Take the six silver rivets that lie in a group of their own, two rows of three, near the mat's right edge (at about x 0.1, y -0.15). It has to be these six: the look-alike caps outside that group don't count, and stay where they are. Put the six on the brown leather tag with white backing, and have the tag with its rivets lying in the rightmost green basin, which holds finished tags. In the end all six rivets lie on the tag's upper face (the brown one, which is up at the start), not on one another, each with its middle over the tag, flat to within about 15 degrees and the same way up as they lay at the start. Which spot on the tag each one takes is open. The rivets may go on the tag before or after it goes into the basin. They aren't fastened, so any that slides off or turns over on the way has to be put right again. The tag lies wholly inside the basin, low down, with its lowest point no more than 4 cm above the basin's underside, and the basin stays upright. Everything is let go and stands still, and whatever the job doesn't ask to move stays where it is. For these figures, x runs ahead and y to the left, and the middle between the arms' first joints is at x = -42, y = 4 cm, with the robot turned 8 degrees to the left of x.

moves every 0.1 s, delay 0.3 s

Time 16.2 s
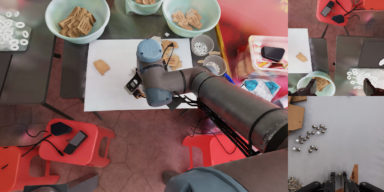C571 R507689324500600500519500402016 L392591298496589545400499494087

R500485501
R500490501
R500494501
R500496502
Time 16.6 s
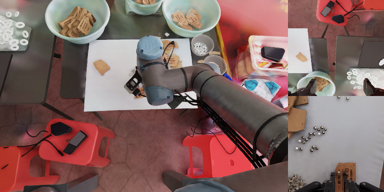C571 R507685324500600500519500402016 L392591298496589545400499494087

R500497502
R500497502
R500498501
hold
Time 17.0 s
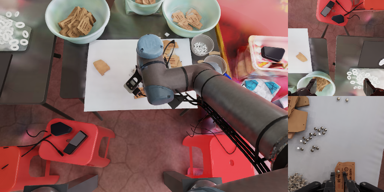C571 R507684324500600500519500402016 L392591298496589545400499494087

hold
hold
hold
hold
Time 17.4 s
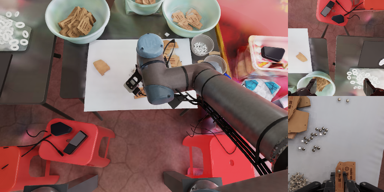C571 R507683325500600500519500402016 L392591298496589545400499494087

R505501502499504500500
R520501508499513500500
R540501516499527500500
R563501523500542500500
R582500527500554500500
R595500526500561500500
R598500522500563500500
R590500517500558500500
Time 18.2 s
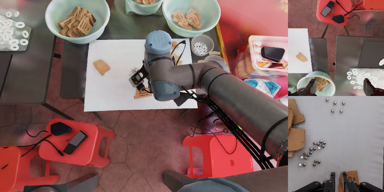C571 R518683329500600500495500400016 L392591298496589545400499494087

R572500511500546500500
R548501506500531500500
R528501503500518500500
R514501501500509500500
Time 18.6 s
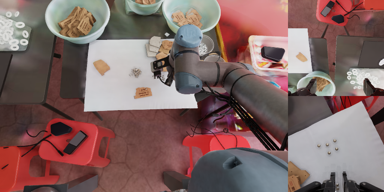C571 R540683334500600500447500415016 L392591298496589545400499494087

R507500500500504500500
R503500500
hold
hold
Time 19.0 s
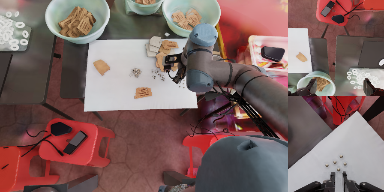C571 R547683335500600500435500424016 L392591298496589545400499494087

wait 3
R499503499
R499505499
R499507499
R499509498
R499509498
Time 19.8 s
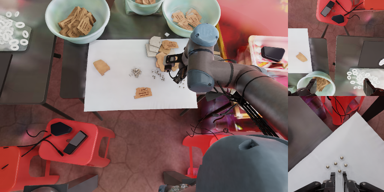C571 R547684334500600500434500425016 L392591298496589545400499494087

R499509498
R499508499
R499507499
R499506499
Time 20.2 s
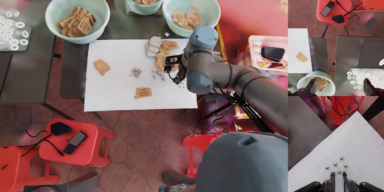C571 R547685334500600500434500425016 L392591298496589545400499494087

R499506499
R500506499
R500506500
R500506500
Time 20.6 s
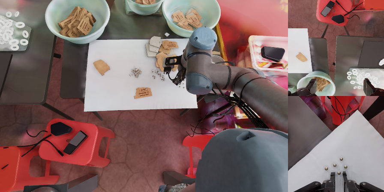C571 R547687334500600500434500424016 L392591298496589545400499494087

R500506500
R500505500
R500505500
R500505500
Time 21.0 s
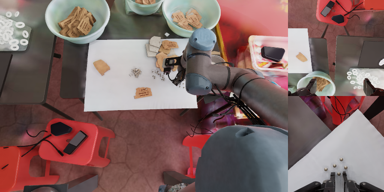C571 R547688334500600500434500424016 L392591298496589545400499494087

R500505499
R500506499
R500505499
R500504500
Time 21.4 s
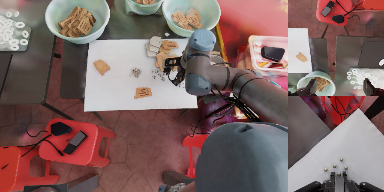C571 R547689334500600500434500424016 L392591298496589545400499494087

R500503500
R500503500
R500502500
hold
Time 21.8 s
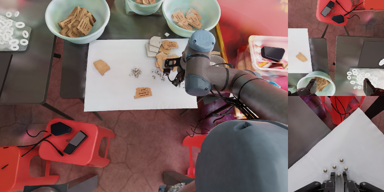C571 R547689334500600500434500424016 L392591298496589545400499494087

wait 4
R500500500500500500485
R500500500500500500485
R500500500500500500485
hold
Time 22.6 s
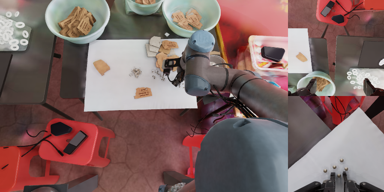C571 R547690334500600500435500424016 L392591298496589545400499494087

R500500499500500500493
R500500499500500500495
R500494499500500500495
R500488499500500500495
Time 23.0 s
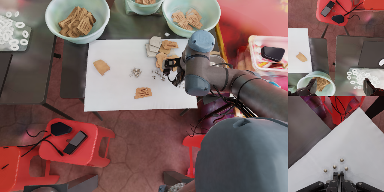C571 R547690334500600500435500424006 L392591298496589545400499494087

R500482499
R500477500
R500478502
R500483502
R500488502
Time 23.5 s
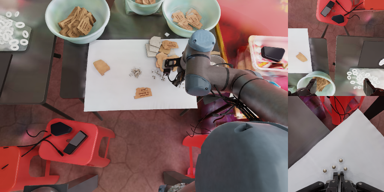C571 R547688333500600500435500424006 L392591298496589545400499494087

R500493502
R500495502
R500497501
hold
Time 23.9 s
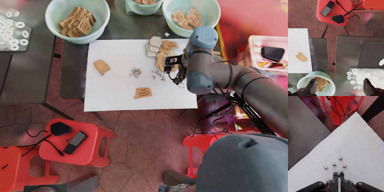C571 R547684334500600500435500424006 L392591298496589545400499494087

hold
hold
hold
hold
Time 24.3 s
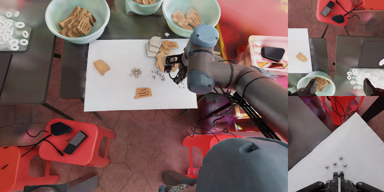C571 R547683334500600500435500424006 L392591298496589545400499494087

R494501499500497500495
R479501494500487500495
R457501487500473500495
R435501478499458500495
R417500469500446500495
R408500461500439500495
R408500456500437500495
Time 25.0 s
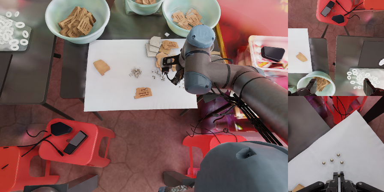C571 R541683332500600500445500416006 L392591298496589545400499494087

R417500457500442500495
R436500464500454500495
R457500474500469500495
R475500484500482500495
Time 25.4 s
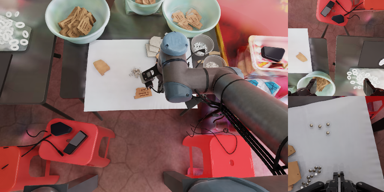C571 R517683323500600500498500400006 L392591298496589545400499494087

R487500491500491500495
R494500496500496500495
R498501498
R499501499
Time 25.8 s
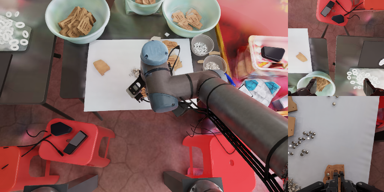C571 R509683318500600500517500402006 L392591298496589545400499494087

hold
hold
hold
hold
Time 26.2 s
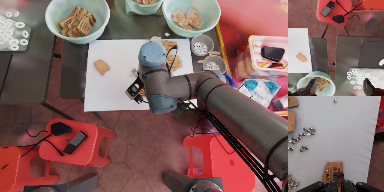C571 R508684318500600500519500402006 L392591298496589545400499494087

R500502500
R500504500
R500506500
R500507499
R500507499
R500507499
R500506500
R500505500
R500505500
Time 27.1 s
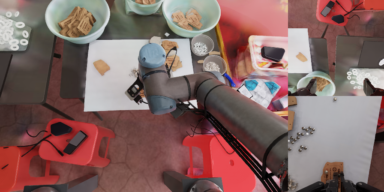C571 R508685318500600500519500402006 L392591298496589545400499494087

R500505500
R500504500
R500504500
R500504500
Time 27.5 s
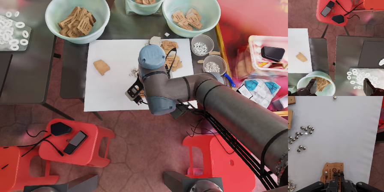C571 R508687318500600500519500402006 L392591298496589545400499494087

R500504500
R500504500
R500504500
R500504500
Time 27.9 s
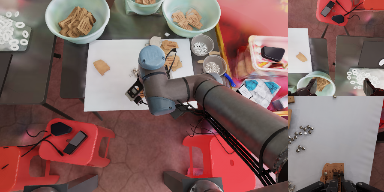C571 R508688318500600500519500402006 L392591298496589545400499494087

R500504500
R500504500
R500503500
R500502500
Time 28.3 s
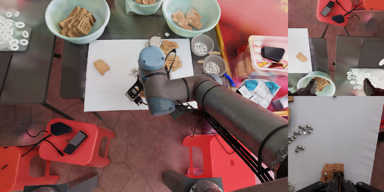C571 R508688318500600500519500402006 L392591298496589545400499494087

hold
hold
hold
hold
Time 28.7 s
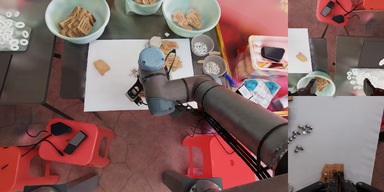C571 R508689318500600500519500402006 L392591298496589545400499494087

R500500500500500500514
R500500500500500500510
R500500500500500500510
R500500500500500500510
R500494500500500500505
R500488500
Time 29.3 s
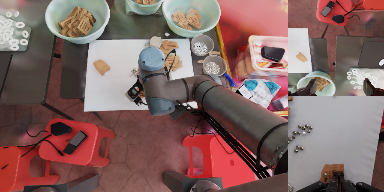C571 R508689318500600500519500402011 L392591298496589545400499494087

R500482500
R500478501
R500481501
R500486501
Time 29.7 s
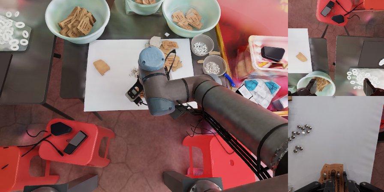C571 R508688317500600500519500402016 L392591298496589545400499494087

R500491501
R500495501
R500497501
R500498501
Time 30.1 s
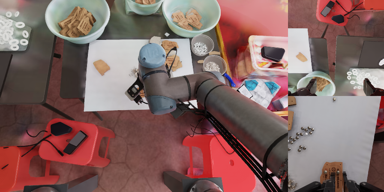C571 R508684317500600500519500402016 L392591298496589545400499494087

hold
hold
hold
hold
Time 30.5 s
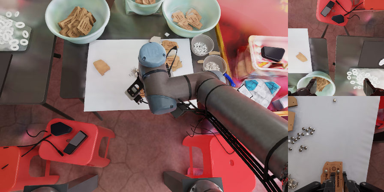C571 R508683317500600500519500402016 L392591298496589545400499494087

hold
R511501505500502500500
R540501517500506500500
R577501529500512500500
R611501535500517500500
R626500533500519500500
R601500523500515500500
R582500515500512500500
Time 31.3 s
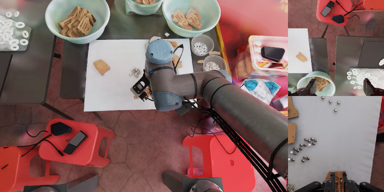C571 R520683322500600500513500401016 L392591298496589545400499494087

R552500507499507500500
R531500504499504500500
R516501501
R508501500
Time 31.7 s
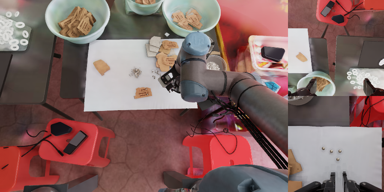C571 R544683328500600500500500400016 L392591298496589545400499494087

R503500500
hold
hold
hold
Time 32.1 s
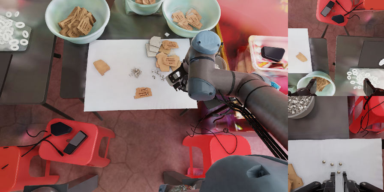C571 R548683328500600500499500400016 L392591298496589545400499494087

hold
R500503500
R500505500
R500507500
R500508500
R500509499
R500509499
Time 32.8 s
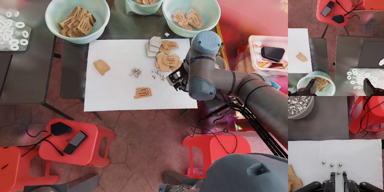C571 R548684328500600499499499400016 L392591298496589545400499494087

R500508499
R500507499
R500506499
R500505499
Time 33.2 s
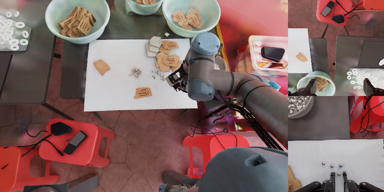C571 R548686328500600499499499400016 L392591298496589545400499494087

R500505499
R500505499
R500505499
R499505499
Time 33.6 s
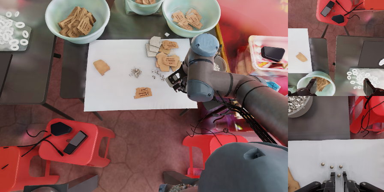C571 R548687328500600499499499400016 L392591298496589545400499494087

R499505500
R499505500
R500505500
R500505499
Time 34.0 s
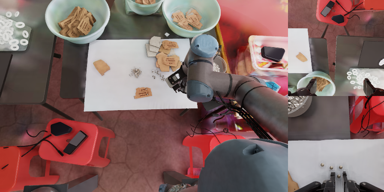C571 R548688328500600499499499400016 L392591298496589545400499494087

R499505499
R499504499
R499503499
R500502499
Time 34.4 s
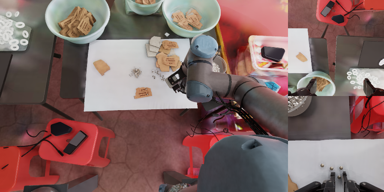C571 R548689328500600499499499400016 L392591298496589545400499494087

R500502499
hold
hold
hold
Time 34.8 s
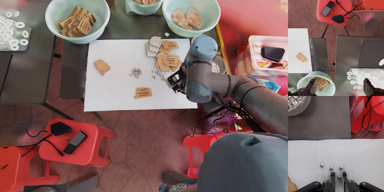C571 R548690328500600500499500400016 L392591298496589545400499494087

hold
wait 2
R500500500500500500485
R500500500500500500485
R500500500500500500485
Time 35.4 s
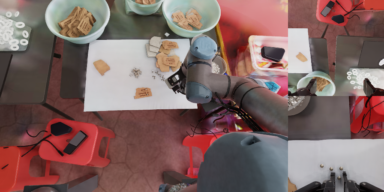C571 R548690328500600500499500400016 L392591298496589545400499494087

hold
R500500500500500500493
R500500500500500500494
R500494500500500500494
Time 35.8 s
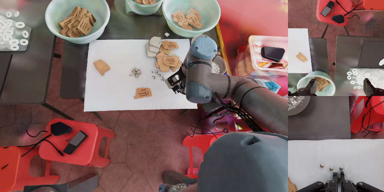C571 R548690328500600500499500400006 L392591298496589545400499494087

R500488500500500500494
R500482500
R500477502
R500477503
R500482503
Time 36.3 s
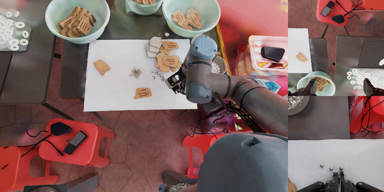C571 R548689327500600499499499400006 L392591298496589545400499494087

R500487502
R500492502
R500494502
R500496502
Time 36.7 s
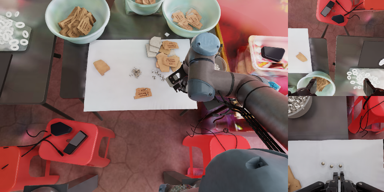C571 R548685327500600499499499400006 L392591298496589545400499494087

R500497502
R500497502
R500498502
hold
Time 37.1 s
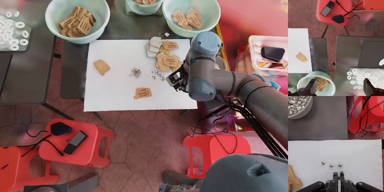C571 R548684327500600499499499400006 L392591298496589545400499494087

hold
hold
hold
hold
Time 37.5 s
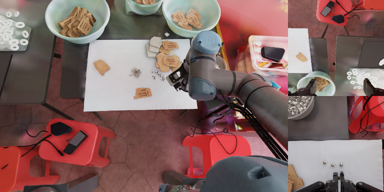C571 R548683328500600500499500400006 L392591298496589545400499494087

R487501500500499500494
R455501501500494500494
R413501498500488500494
R376501491500483500494
R392501490500485500494
R387501482500485500494
R407501480500488500494
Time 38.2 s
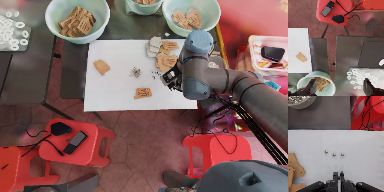C571 R535683329500600500505500400006 L392591298496589545400499494087

R432501483500491500494
R456501488500494500494
R476501493500497500494
R489501496
